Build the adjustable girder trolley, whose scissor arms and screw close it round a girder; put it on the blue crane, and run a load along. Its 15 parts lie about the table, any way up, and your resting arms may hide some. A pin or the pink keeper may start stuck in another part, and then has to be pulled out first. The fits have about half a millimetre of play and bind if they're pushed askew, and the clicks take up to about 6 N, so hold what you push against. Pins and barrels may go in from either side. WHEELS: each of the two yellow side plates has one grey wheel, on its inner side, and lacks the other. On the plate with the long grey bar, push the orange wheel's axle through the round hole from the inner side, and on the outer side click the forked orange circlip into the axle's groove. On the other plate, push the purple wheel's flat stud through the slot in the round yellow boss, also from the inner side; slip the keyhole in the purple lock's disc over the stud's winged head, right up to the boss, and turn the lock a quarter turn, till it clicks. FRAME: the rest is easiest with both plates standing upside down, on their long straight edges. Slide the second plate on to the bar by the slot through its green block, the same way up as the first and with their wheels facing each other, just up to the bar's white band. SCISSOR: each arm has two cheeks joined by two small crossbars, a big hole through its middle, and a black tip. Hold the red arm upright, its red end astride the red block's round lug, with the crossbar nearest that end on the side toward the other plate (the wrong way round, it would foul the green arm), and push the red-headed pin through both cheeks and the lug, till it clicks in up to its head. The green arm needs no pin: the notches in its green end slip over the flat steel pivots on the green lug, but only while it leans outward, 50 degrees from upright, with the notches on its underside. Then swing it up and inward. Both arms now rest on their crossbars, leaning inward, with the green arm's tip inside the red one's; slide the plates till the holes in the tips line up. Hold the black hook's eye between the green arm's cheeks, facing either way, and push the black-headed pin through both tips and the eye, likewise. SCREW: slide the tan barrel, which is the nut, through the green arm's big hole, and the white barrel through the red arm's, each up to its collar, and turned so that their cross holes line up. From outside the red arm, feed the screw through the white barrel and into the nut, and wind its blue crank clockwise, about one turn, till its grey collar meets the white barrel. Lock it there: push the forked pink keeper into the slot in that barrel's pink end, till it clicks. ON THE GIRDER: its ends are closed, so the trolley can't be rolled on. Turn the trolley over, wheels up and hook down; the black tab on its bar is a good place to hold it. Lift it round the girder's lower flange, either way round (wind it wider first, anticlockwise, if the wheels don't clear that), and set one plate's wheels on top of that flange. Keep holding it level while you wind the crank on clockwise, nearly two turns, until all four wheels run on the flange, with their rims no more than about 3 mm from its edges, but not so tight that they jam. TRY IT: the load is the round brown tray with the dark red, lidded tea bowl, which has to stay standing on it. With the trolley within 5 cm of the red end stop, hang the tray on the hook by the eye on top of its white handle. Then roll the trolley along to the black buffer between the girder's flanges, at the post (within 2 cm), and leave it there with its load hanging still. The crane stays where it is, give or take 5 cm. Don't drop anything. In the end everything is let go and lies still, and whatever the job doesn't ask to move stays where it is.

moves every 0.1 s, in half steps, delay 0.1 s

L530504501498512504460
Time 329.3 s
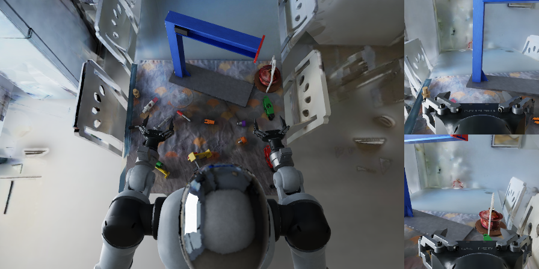C572 R562767361488528595599500512102e581743198 L450770361515531594599499484102e418740201

L560508501496522506460
L562508503496522506460
L562512503496526508460
L568514503494532508466
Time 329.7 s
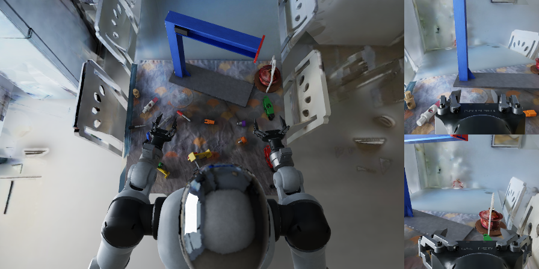C572 R562767361488528595599500512102e581743198 L461771361527534590596502471055e414741205

L542510502496520506479
L542510502496520506492
L560518501494530508500
L564516505494534510500
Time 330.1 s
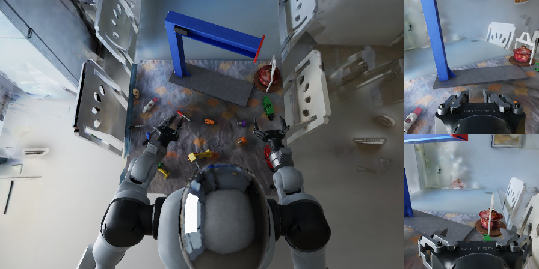C572 R562767361488528595599500512102e581743198 L472774362541539582588506453028e406743215

L562520503493534512500e446504585
L560520503495534512500e450502590
L560520503494534510500
L560524501492534510500
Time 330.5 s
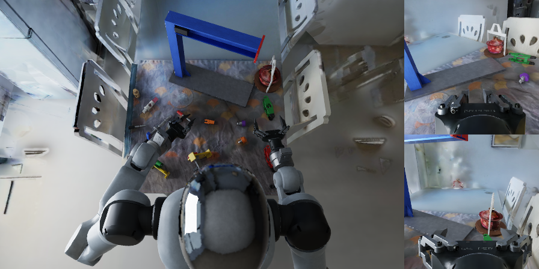C572 R562767361488528595599500512102e581743198 L485778362557546568573510432028e396744232

L560522503494534510500
L558524503494534510500
L558528503493534512500e489496607
L558528505495534512500e497494610
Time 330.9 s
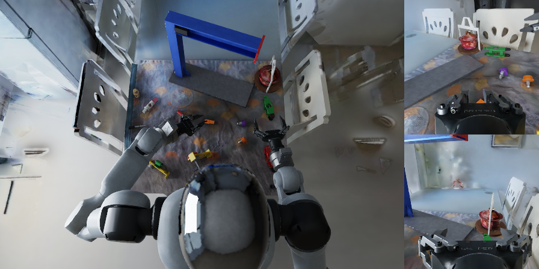C572 R562767361488528595599500512102e581743198 L499782362569554549552510415028e393745251

L558528505494534510500
L560532505492534510500
L562530505492534510500
L562532505494532510500
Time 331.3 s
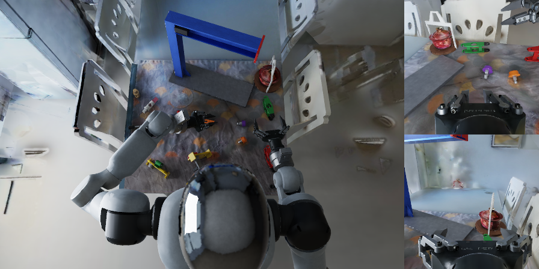C572 R562767361488528595599500512102e581743198 L512787362574561527528509404028e396745273

L556532505494528510500
L542526504496520508500
L532522507498514506500
L528522503496512504500
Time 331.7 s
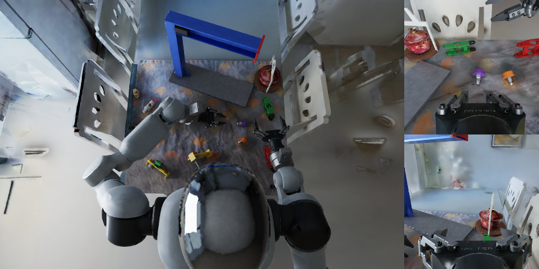C572 R562767361488528595599500512102e581743198 L523792363574566512509508401028e404745288

L526516503496510502500
L520514503498508504500
L516512501500506504500
L514508499500506502500
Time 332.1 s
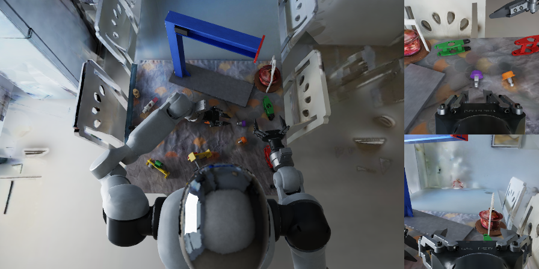C572 R562767361488528595599500512102e581743198 L528795363573568506502506400028e409744294

L512510499
L514508501498504500500
L514508499498506502500e511492520
L510506502e507492520
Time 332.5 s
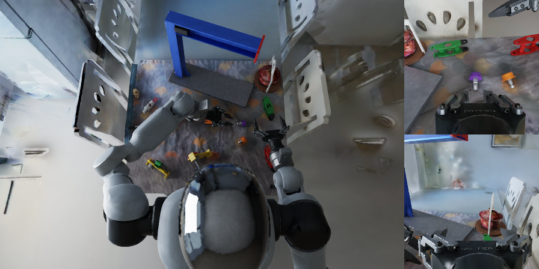C572 R562767361488528595599500512102e581743198 L531797363573568503499505400028e411744297

L506502502
hold
hold
hold
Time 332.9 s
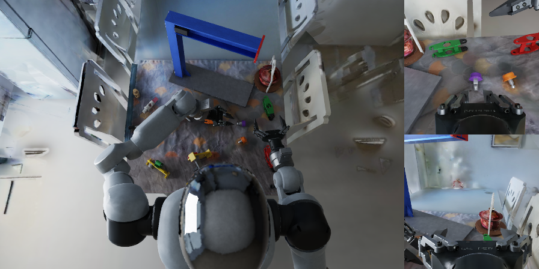C572 R562767361488528595599500512102e581743198 L532797363572569502497505400028e413743299

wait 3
L520514501496502500500
L540528502492504500500
L540534500494502500500
L526536501
L512524499
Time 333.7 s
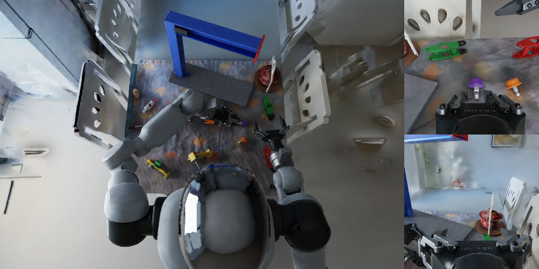C572 R562767361488528595599500512102e581743198 L539802364573569499496502400028e419744302

L506514496
L504510500
L504508498498500500473
L500504498498500500473
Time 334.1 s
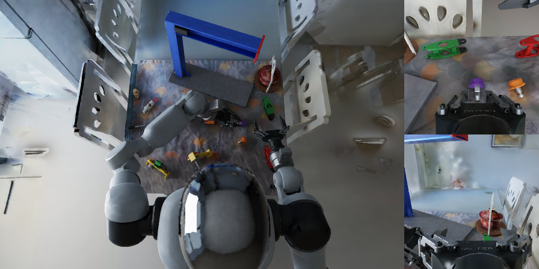C572 R562767361488528595599500512102e581743198 L541804363573569499496502400023e421745302

L498502498500500500484
L498502498500500500492
L498502498500500500492
L498502498500500500492
L498472500
L498442500
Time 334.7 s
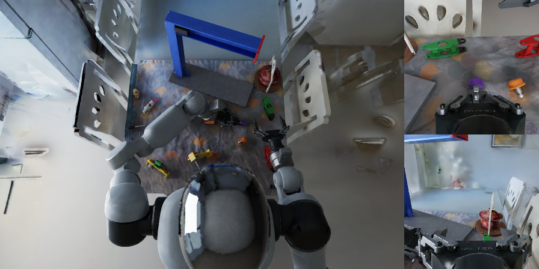C572 R562767361488528595599500512102e581743198 L541804363572569498496501400010e421745302

L502448504
L502476504
hold
hold
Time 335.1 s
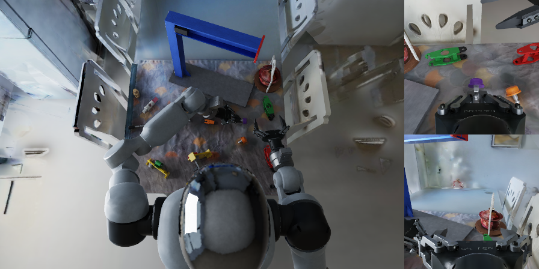C572 R562767361488528595599500512102e581743198 L541797363573569498496502400010e419744303

L474486495508500502492
L448470492516498501492
L440460491518498501492
L465470490512500499492
L466470492516500501492
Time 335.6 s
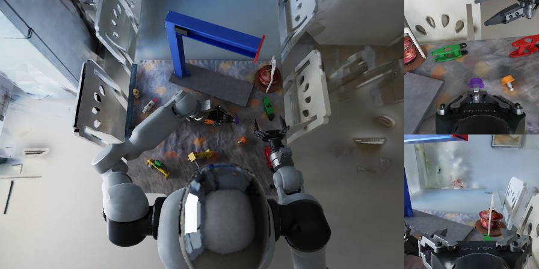C572 R562767361488528595599500512102e581743198 L531792362572570505497511401010e409742298

L450468490520498503492
L440460491522498503492
L465470490514500501492
L465470490516498501492
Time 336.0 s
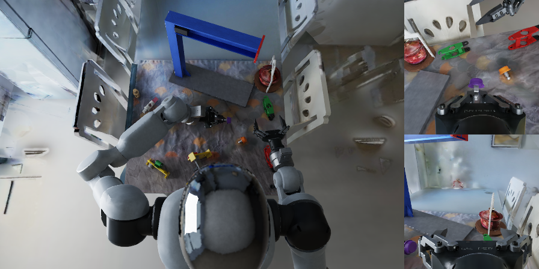C572 R562767361488528595599500512102e581743198 L521786361570570515498523403010e398739291

L450466490522496503492
L439462489524496505492
L467470489514500503492
L465470490516498503492
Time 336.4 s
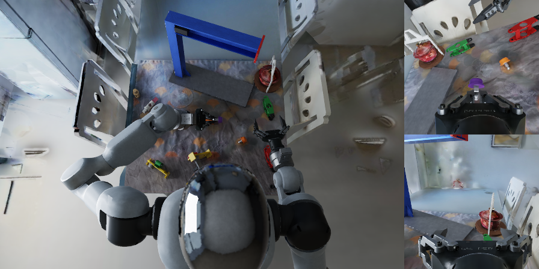C572 R562767361488528595599500512102e581743198 L510781360567569526500536407010e388734283

L448466492522494507492
L443464487524494507492
L447460486524496507492
L443462485524494509492
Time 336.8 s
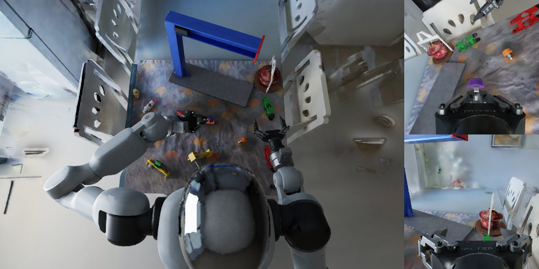C572 R562767361488528595599500512102e581743198 L499774358563567540502550413010e379727275

L451464488522494509492
L451466482522496509492
L443462487527494511492
L455470486521494511492e470446461
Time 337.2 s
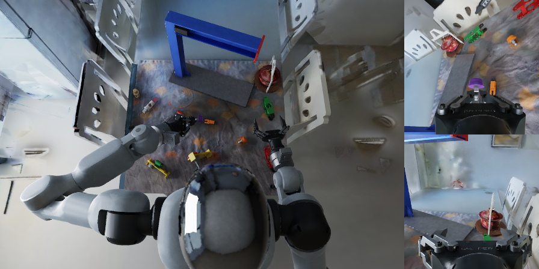C572 R562767361488528595599500512102e581743198 L487767357555563554502564424010e370714266

L457470484521496511492e474440467
L445466486527494515492
L459476486519496513492
L463476484519498513492
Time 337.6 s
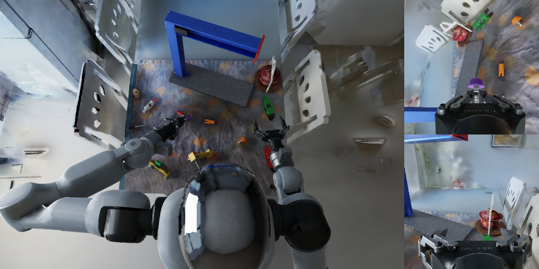C572 R562767361488528595599500512102e581743198 L476761355547558567498576435010e363699259

L445468488529498519492
L467482485517500513492
L473488483515502513492
L455478488525502521492
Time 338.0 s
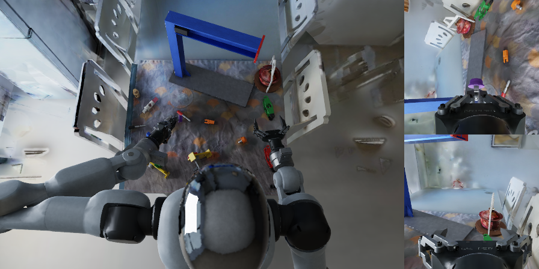C572 R562767361488528595599500512102e581743198 L467755353540551576490585448010e361682260

L453482482527506525492
L461486480525508523492
L477498485513504513492
L481498489513506515492
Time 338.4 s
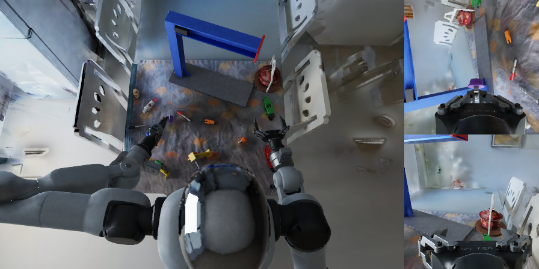C572 R562767361488528595599500512102e581743198 L459751351535542584475590465010e362666263

L478490491521512521492
L478496495513506515492
L478500495513508513492
L484494495521514517492
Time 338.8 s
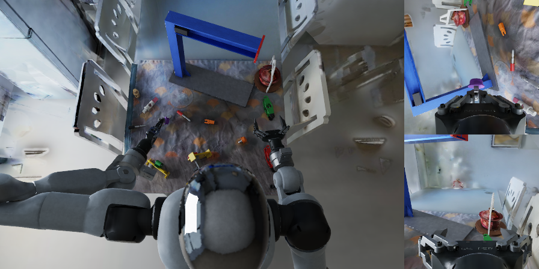C572 R562767361488528595599500512102e581743198 L455749349537537585463590477010e362662262

L482502495513508515492e499498480
L484502497513510513492
L490496494521518517492
L486506497513512515492
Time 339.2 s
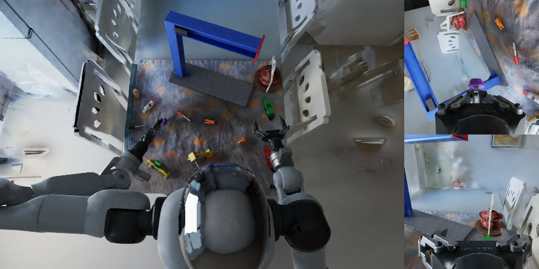C572 R562767361488528595599500512102e581743198 L454748348541531586453588490010e362660259

L488508495513512513492
L492502492519520517492
L488510495521522521492
L492510494521524521492
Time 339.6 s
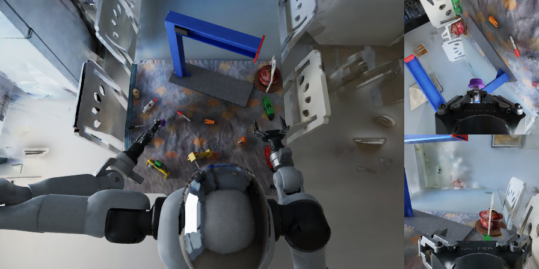C572 R562767361488528595599500512102e581743198 L453748346549524583442581511010e362659259

L492508498513512511492e498506490
L492504502e498506490
hold
hold
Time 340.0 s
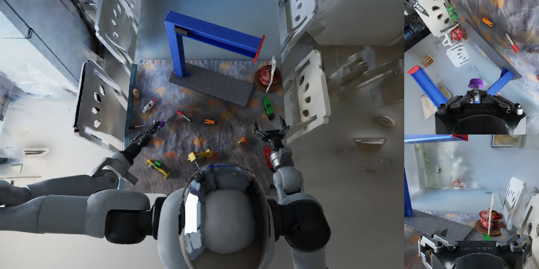C572 R562767361488528595599500512102e581743198 L451749346554522581438575521010e362659258

L502504496508512508492
L504506494519524515492
L500512498521526519492
L502514498521526517492
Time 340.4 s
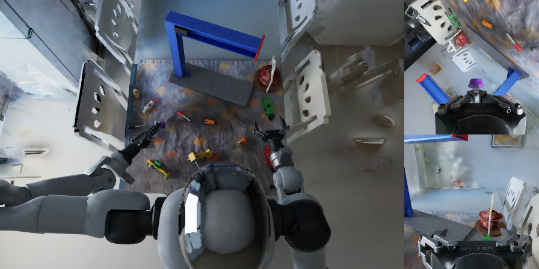C572 R562767361488528595599500512102e581743198 L453749344562519576436568535010e362660259

L504512498521526517492
L504516498519526517492
L508514498519528515492
L510514500521528515492
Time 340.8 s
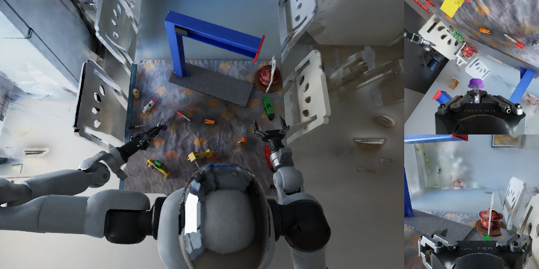C572 R562767361488528595599500512102e581743198 L455752342574517565438554557010e362663259

L512516501521528515492e496534494
L514516501519530515492
L516520501517530513492
L516520501517530513492
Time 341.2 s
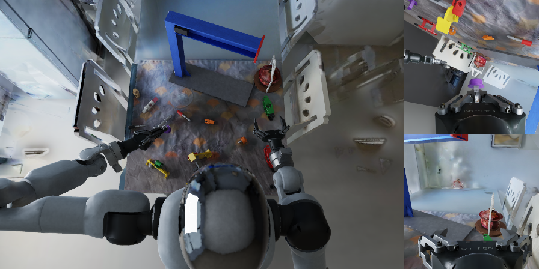C572 R562767361488528595599500512102e581743198 L459755341585518549448539576010e361670259

L520520501519530513492
L522520503519530513492
L528522503515532511492
L528524505515532511492
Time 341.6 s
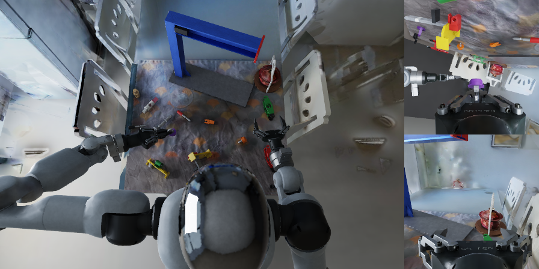C572 R562767361488528595599500512102e581743198 L465760339593521529466525591010e361680261

L530526507517532511492
L534526504515532511492
L538526504513532511492
L540528504512532509492
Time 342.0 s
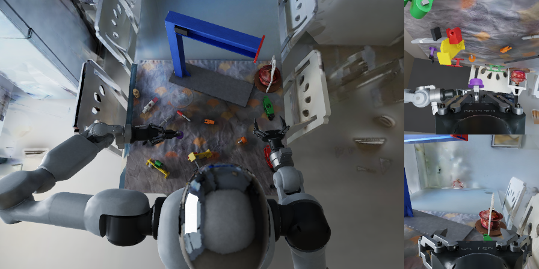C572 R562767361488528595599500512102e581743198 L473766338596528508488513598010e363694266

L546532506512534509492
L548536506510534510492
L552536506508532510492
L554542502508530510492
